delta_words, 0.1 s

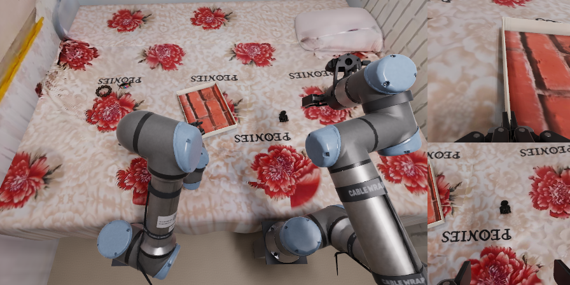R 345 582 463, 2 89 46, 100 -2 -1, 88. L -125 963 609, -21 57 79, 94 -11 33, 4. Camera 999, -1 87 49, 100 1 0

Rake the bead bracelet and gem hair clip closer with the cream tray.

L right 1 down 10 away 1 close 4
